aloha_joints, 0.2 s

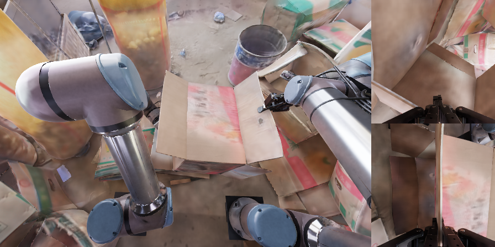R joints -100 -87 -117 -73 127 -10, 409 -297 395, 1 60 -80, 2 80 60, 4. L joints -77 -126 -113 -110 58 222, 303 42 225, -70 -69 -16, 39 -57 73, 0. Camera 82 0 945, 42 3 -91, 3 -100 -1
[-1.347, -2.196, -1.969, -1.923, 1.020, 3.879, 0.01, -1.749, -1.522, -2.045, -1.267, 2.211, -0.178, 0.05]

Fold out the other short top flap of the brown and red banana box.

[-1.299, -2.172, -1.987, -1.933, 1.066, 3.888, 0.00, -1.749, -1.522, -2.045, -1.267, 2.211, -0.178, 0.00]
